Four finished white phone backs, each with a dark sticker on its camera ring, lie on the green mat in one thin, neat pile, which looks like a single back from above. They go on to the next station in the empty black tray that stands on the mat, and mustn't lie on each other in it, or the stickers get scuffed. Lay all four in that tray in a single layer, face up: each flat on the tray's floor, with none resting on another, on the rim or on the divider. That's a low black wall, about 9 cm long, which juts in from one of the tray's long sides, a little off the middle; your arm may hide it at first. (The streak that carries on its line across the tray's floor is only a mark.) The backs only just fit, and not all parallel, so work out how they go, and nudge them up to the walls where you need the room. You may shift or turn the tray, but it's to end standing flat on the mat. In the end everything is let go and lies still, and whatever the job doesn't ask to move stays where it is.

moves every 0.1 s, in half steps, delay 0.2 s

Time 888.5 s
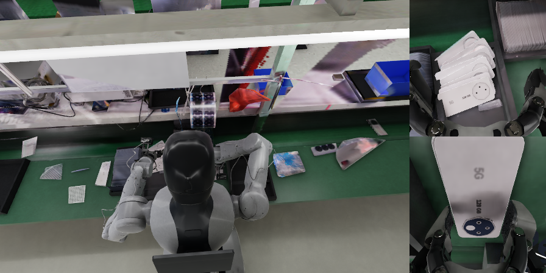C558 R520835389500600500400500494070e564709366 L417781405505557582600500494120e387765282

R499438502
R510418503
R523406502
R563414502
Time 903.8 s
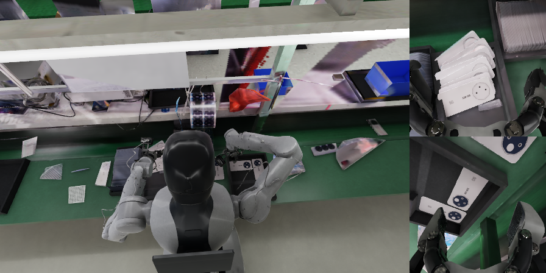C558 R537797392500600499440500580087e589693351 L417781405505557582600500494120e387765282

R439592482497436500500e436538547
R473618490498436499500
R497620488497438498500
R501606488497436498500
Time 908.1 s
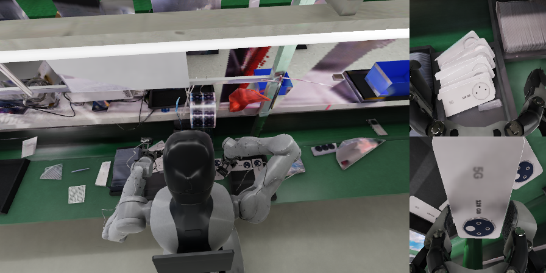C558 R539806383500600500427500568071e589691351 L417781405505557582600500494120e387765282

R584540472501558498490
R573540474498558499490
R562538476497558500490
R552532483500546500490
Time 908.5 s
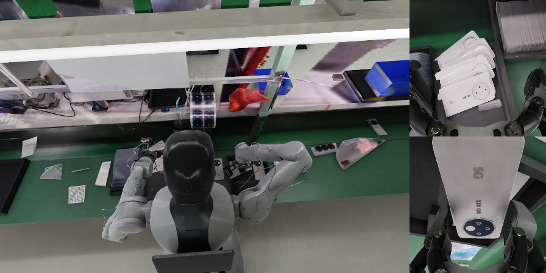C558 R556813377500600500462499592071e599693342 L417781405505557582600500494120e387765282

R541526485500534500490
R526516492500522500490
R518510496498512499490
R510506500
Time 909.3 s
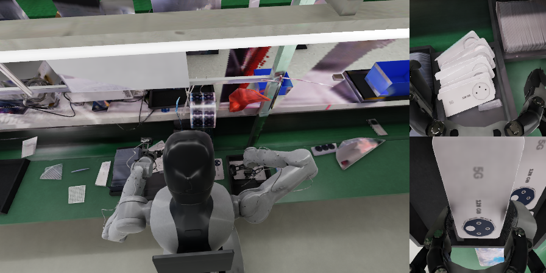C558 R566820373500600499495501600071e605699336 L417781405505557582600500494120e387765282

hold
R499514502
R494528501
R492544497
R492556497
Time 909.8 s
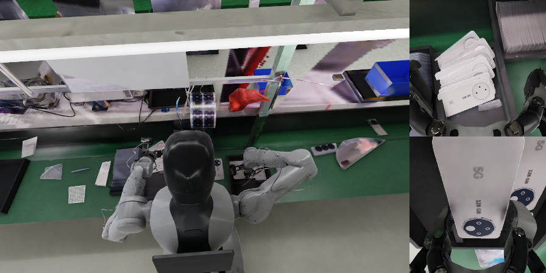C558 R566821373500600500495500600071e605700337 L417781405505557582600500494120e387765282

R494556495
R495550494
R495536496
R495524496
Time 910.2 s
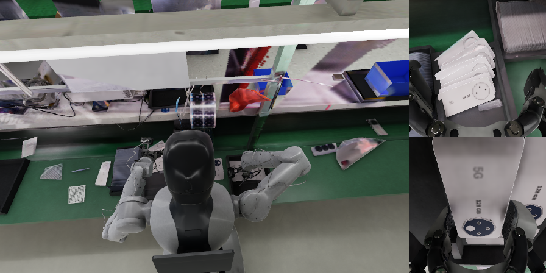C558 R564831373500600500495500600071e601705343 L417781405505557582600500494120e387765282

R496512499e500514500
R498508499e502512497
R498504499500500500514
R498502499500500500506
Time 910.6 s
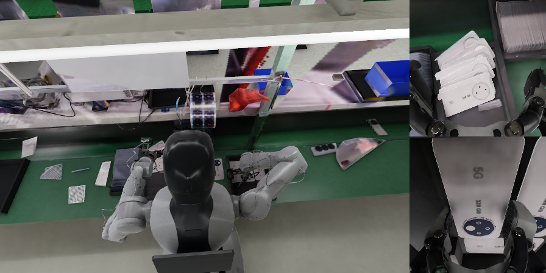C558 R564836373500600500494500600071e599708345 L417781405505557582600500494120e387765282

hold
hold
hold
hold
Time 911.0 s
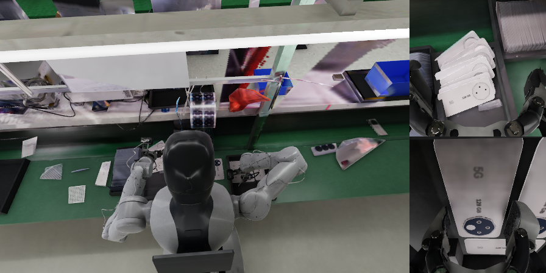C558 R564836373500600500495500600077e599708345 L417781405505557582600500494120e387765282

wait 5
R500492500
R500484500
R500466500
R500454500
R499440502
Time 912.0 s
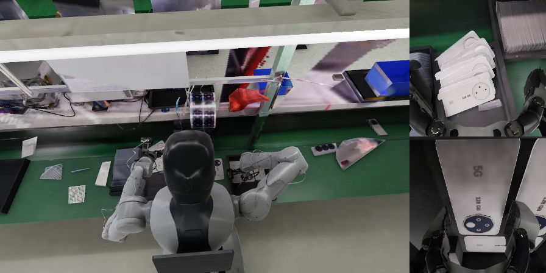C558 R564834373500600500494500600077e600707344 L417781405505557582600500494120e387765282

R500430503
R490426507502492501511
R481426513502484501511e518480469
R453430520502472501507e501480496
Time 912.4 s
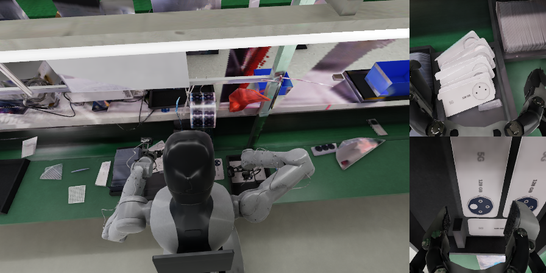C558 R563822372501600499493501600078e604702339 L417781405505557582600500494120e387765282

R428432531502464504500
R410426538502448501500
R403422541502438501500
R395426545502434501500
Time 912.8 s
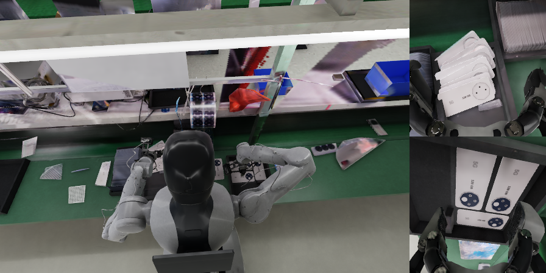C558 R553808376500600499470501595087e602696339 L417781405505557582600500494120e387765282

R395434549503436500500
R397486546504436501500
R405538539502436501500e416524565
R438594517497438500500e425546559
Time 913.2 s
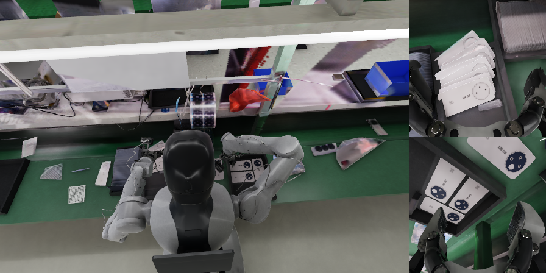C558 R532795385500600500429500571087e589691350 L417781405505557582600500494120e387765282

R471620509498436499500
R496622495495438496500
R502608494498438496500
R507584498500452497500e441520524
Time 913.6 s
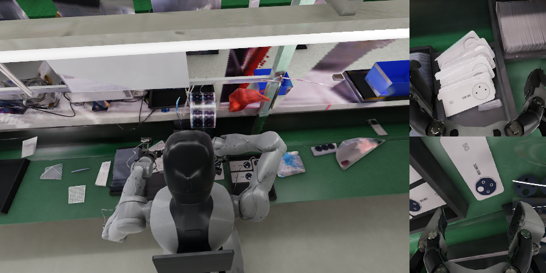C558 R520812390499600501405498530087e575699361 L417781405505557582600500494120e387765282

R508568496498466496500e450518518
R510542503501478496500
R507528500500488497500
R504512501
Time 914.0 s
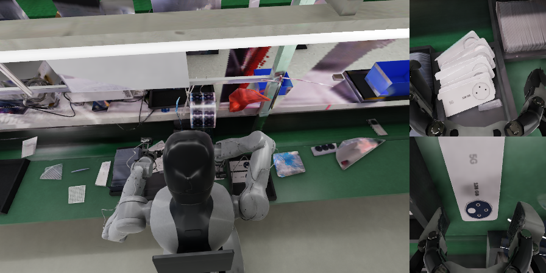C558 R520828389499600500400499497087e565704365 L417781405505557582600500494120e387765282

R504504501
R503500502
R503500502
R503500502
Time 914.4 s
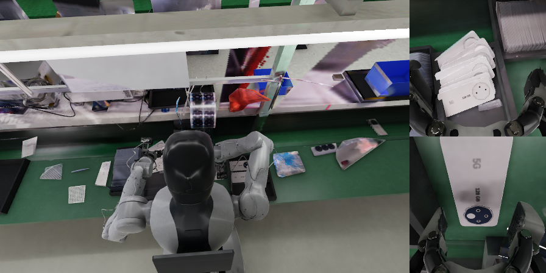C558 R520831389500600500400500494087e563705366 L417781405505557582600500494120e387765282

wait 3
R502514501
R503530500
R502534497
R501528498
R500516500
R500508500
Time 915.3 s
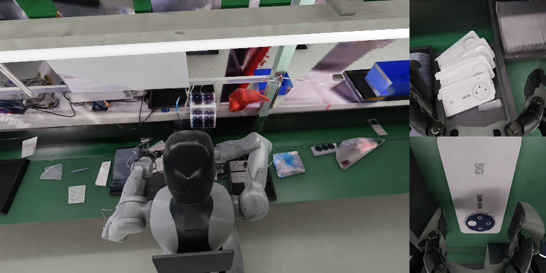C558 R521836389500600500400500494087e562708366 L417781405505557582600500494120e387765282

R498504499500498500476
R498502499500498500476
R500500497499500502485
R503500500500500500494
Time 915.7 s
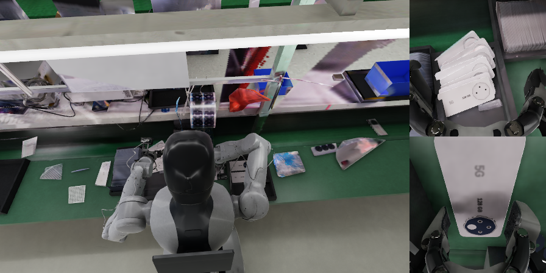C558 R521837390500600500400500493074e562710366 L417781405505557582600500494120e387765282

R503502500500500500494
R501500498500500500494
R501500498500500500504
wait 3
R500488500
R500476500
R498460503500504500500
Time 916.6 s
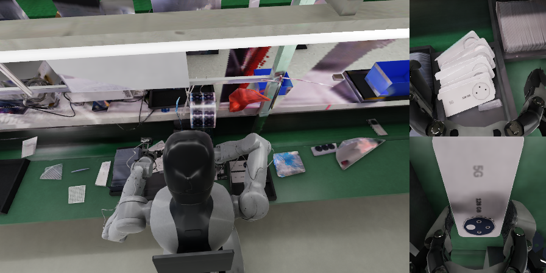C558 R521837389500600500400500493070e562709366 L417781405505557582600500494120e387765282

R496450502500508500500
R498434499500516503500
R504422495500526503500
R519416481502542501500
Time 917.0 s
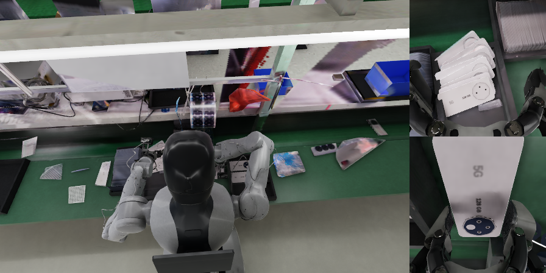C558 R522829389501600499400501498070e566704365 L417781405505557582600500494120e387765282

R531416468503554502500
R549436449502556504500
R559454439502556504500e580466445
R567478432500558503500e564468446
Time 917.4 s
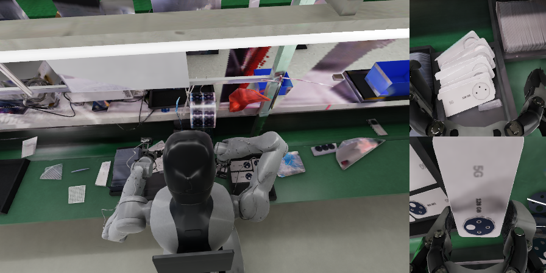C558 R529814383502600500405502531070e580697358 L417781405505557582600500494120e387765282

R574492435500558500500
R577506432499558502500
R572514431499558502500
R571520430500560500500e567522422
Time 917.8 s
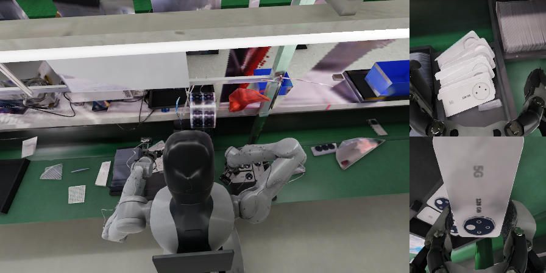C558 R543810370500600500426500567070e596694346 L417781405505557582600500494120e387765282

R570524432500560500500
R562526439499560502500
R555526448500560503500
R541520461500548503500
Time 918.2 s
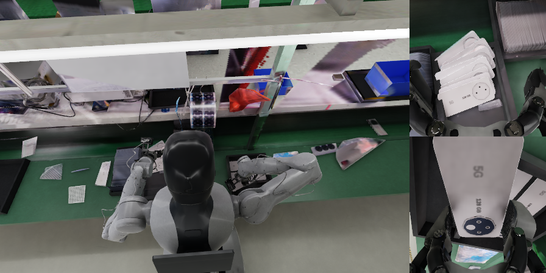C558 R558815356501600500461500592070e609699329 L417781405505557582600500494120e387765282

R530516470500536503500
R519510484502522501500
R508504493502512501500e507534456
R503500502e504518478
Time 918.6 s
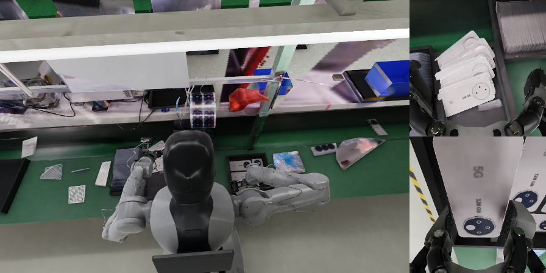C558 R567819347500600499491501600070e617708311 L417781405505557582600500494120e387765282

R498498506
R501498506
R502498504
R502498504
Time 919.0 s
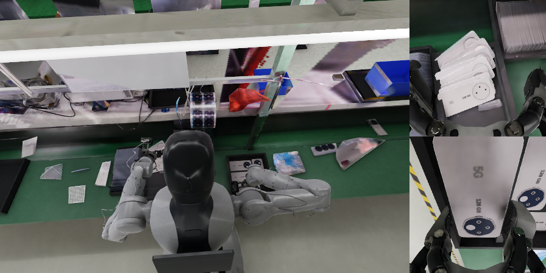C558 R568820346500600500495500600070e618712306 L417781405505557582600500494120e387765282

R502498504e500506497
Re501508496
hold
hold
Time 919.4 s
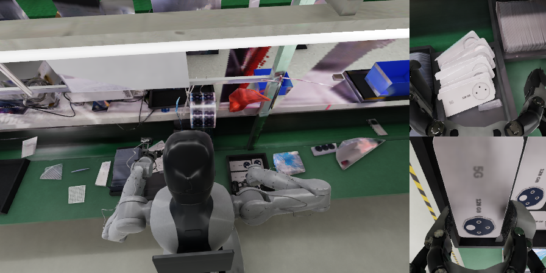C558 R568820347500600500495500600070e618712307 L417781405505557582600500494120e387765282

hold
hold
hold
hold
R498512499
